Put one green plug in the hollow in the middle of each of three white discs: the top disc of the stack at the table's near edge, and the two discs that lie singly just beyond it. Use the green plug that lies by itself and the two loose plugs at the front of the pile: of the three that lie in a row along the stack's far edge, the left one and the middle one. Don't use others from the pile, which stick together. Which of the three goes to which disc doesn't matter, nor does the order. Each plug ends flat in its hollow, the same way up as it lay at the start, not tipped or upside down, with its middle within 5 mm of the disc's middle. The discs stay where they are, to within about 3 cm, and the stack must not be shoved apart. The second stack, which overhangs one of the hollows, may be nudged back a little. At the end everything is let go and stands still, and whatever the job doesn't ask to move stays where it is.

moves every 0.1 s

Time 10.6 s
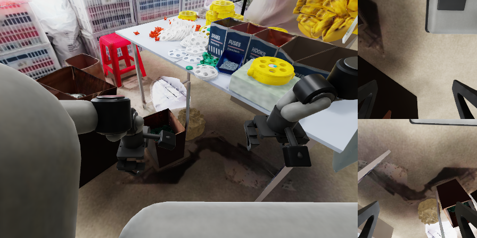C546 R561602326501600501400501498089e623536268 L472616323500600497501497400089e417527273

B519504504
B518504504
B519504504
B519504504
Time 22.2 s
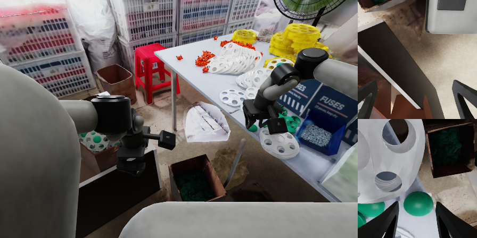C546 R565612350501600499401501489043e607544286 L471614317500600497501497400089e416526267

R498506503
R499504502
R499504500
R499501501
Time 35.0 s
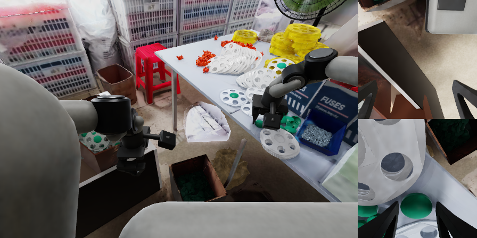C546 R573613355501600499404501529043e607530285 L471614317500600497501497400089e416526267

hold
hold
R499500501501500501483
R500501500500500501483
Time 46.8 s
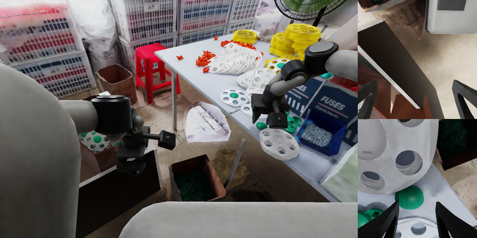C546 R572610354501600499401501512043e607530286 L471614317500600497501497400089e416526267

R506503497501484501500
R505509496500490501500
R501512497499497501500
R499509500
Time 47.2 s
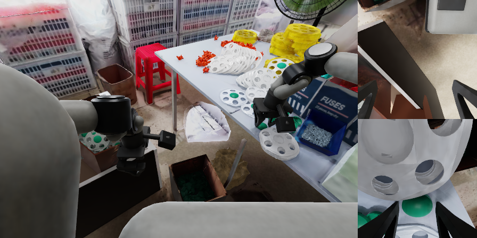C546 R574613352501600499400501498043e607533287 L471614317500600497501497400089e416526267

R498505501
R500502501
hold
hold
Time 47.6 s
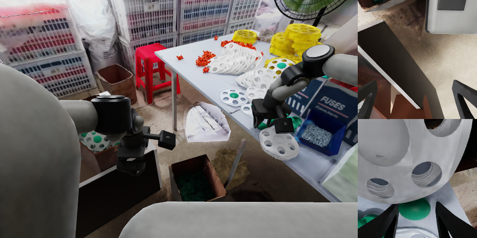C546 R573613353501600499400501497043e607534287 L471614317500600497501497400089e416526267

hold
hold
R500501500500500500484
R500501500500500500484
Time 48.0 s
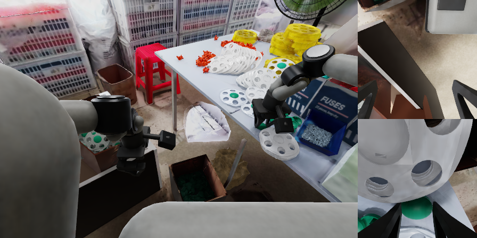C546 R573613353500600500400500497036e607534287 L471614317500600497501497400089e416526267

R500500501500500500492
hold
hold
hold
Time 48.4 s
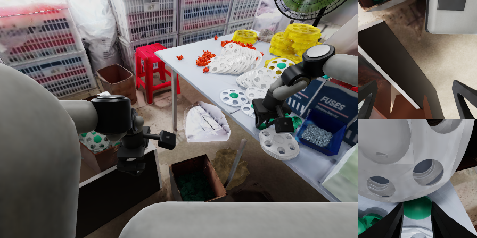C546 R574613353500600500400500498031e607534287 L471614317500600497501497400089e416526267

R499500500500499500506
R500490500
R500481500
R502463497
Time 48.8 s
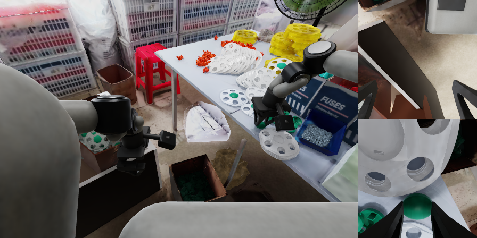C546 R572609352499600499400499496031e607531286 L471614317500600497501497400089e416526267

R505451494
R514462477
R518480461
R520499457
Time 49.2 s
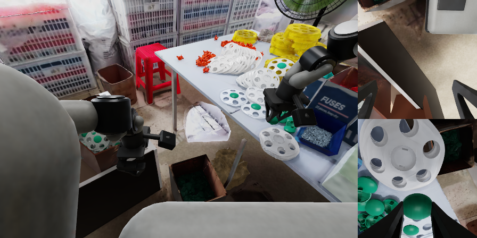C546 R574597345500600501400500494031e611521279 L471614317500600497501497400089e416526267

R519505464500503499500
R512508480
R506512488
R504510496
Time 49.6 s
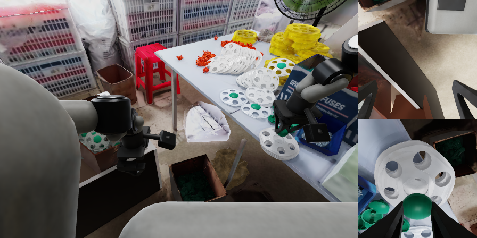C546 R579600335500600501400500496031e615518270 L471614317500600497501497400089e416526267

R500506497
R502502499
R502501499
hold
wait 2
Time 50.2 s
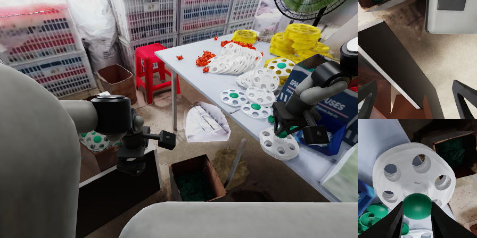C546 R579601335500600501400500497031e615519270 L471614317500600497501497400089e416526267

hold
hold
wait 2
R501506499
R502511498
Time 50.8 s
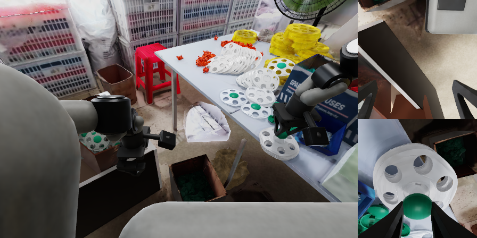C546 R579602335501600501400501497031e615519270 L471614317500600497501497400089e416526267

R502513498
R501511499
R500507500
R499504501
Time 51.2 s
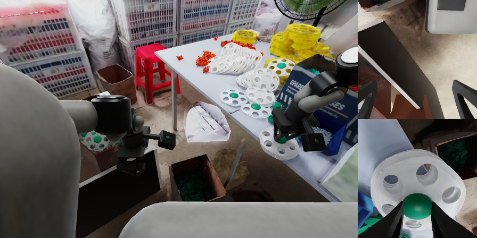C546 R580607334501600500400501497031e616521270 L471614317500600497501497400089e416526267

R498501501
R498500501
R498499502
R498499501
R499499501
hold
R498499502
R498499502
R498500501
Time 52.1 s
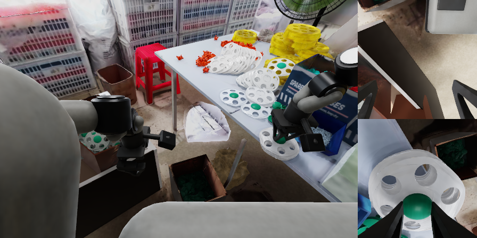C546 R580607334501600500400501497031e616521270 L471614317500600497501497400089e416526267

hold
hold
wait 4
R500499500499500500514
R500499500499500500513
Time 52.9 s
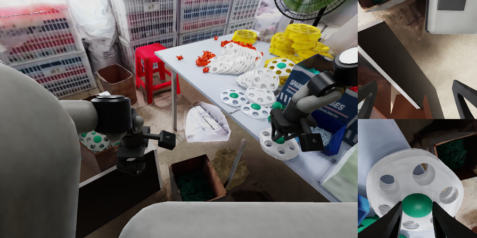C546 R579607334500600500400500497039e615521271 L471614317500600497501497400089e416526267

R500500500500500500509
hold
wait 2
R500491500
R500483500
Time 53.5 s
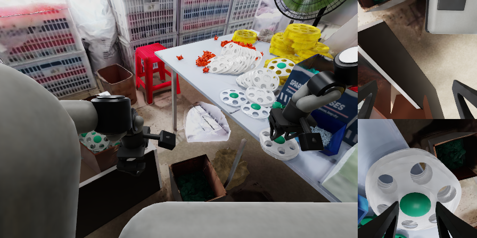C546 R579606334500600500400500497043e615520270 L471614317500600497501497400089e416526267

R501467499
R502456497
R502454492
R500457488
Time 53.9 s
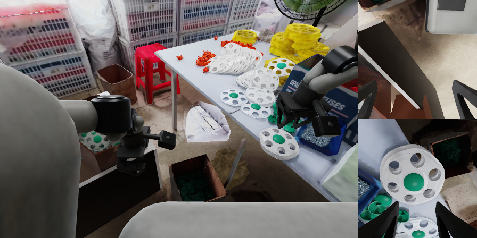C546 R578592333499600500400499497043e615514267 L471614317500600497501497400089e416526267

R500467485
R500472488
R501485492
R502495497
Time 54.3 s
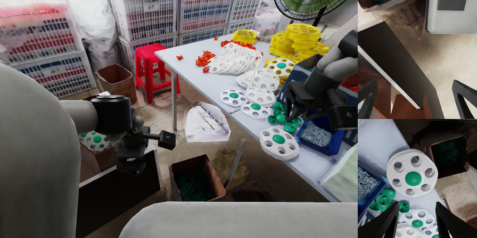C546 R577581329500600501400500497043e614507262 L471614317500600497501497400089e416526267

R501500498
R501501498
R501501498
R501501498
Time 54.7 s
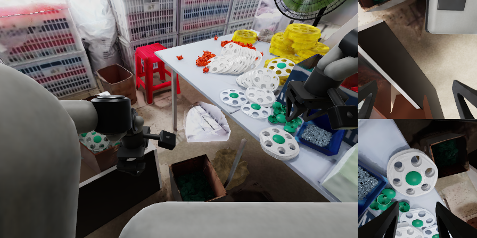C546 R578581329500600501400500497043e614507262 L471614317500600497501497400089e416526267

R501501498
hold
hold
hold
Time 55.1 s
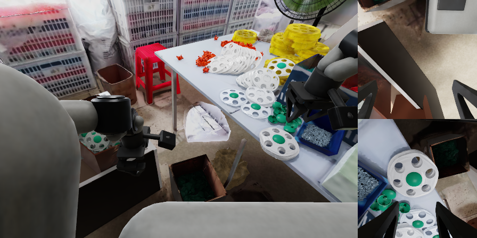C546 R578581329500600501400500497043e614507261 L471614317500600497501497400089e416526267

hold
hold
hold
hold
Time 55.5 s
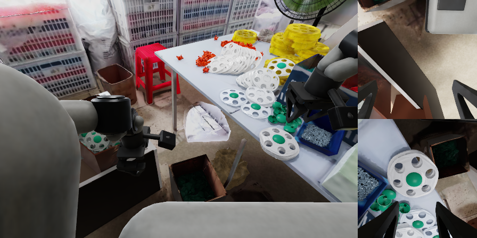C546 R578581328500600501400500497043e614507261 L471614317500600497501497400089e416526267

done
